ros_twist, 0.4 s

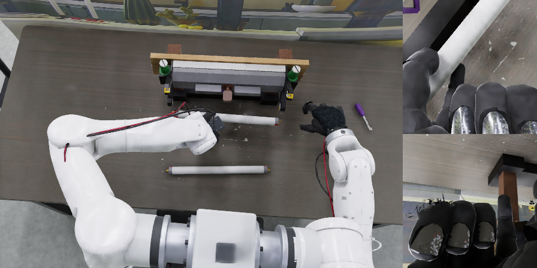R 424 -261 180, 17 58 -80, -98 19 -7, 32, tips -1 -134 204, 3 -172 196, 2 -128 109, 15 -127 98, 24 -125 89. L 421 27 140, 94 -25 -25, -28 -11 -95, 22, tips -11 143 190, -5 168 185, -18 123 105, -6 123 92, 0 126 80. Camera -41 48 1253, 34 1 -94, 7 -100 1

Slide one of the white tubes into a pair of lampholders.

right_twist: {linear: {x: 0.000, y: 0.000, z: 0.000}, angular: {x: 0.00, y: 0.00, z: 0.00}}
right_gripper: {position: 0.035}
right_thumb: {thumb_x: 0.000, thumb_y: 0.000, thumb_z: 0.000}
right_index: {index_x: 0.000, index_y: 0.000, index_z: 0.000}
right_middle: {middle_x: 0.000, middle_y: 0.000, middle_z: 0.000}
right_ring: {ring_x: 0.000, ring_y: 0.000, ring_z: 0.000}
right_little: {little_x: 0.000, little_y: 0.000, little_z: 0.000}
left_twist: {linear: {x: 0.024, y: 0.012, z: 0.005}, angular: {x: -0.04, y: -0.02, z: 0.04}}
left_gripper: {position: 0.000}
left_thumb: {thumb_x: 0.000, thumb_y: 0.000, thumb_z: 0.000}
left_index: {index_x: 0.000, index_y: 0.000, index_z: 0.000}
left_middle: {middle_x: 0.000, middle_y: 0.000, middle_z: 0.000}
left_ring: {ring_x: 0.000, ring_y: 0.000, ring_z: 0.000}
left_little: {little_x: 0.000, little_y: 0.000, little_z: 0.000}
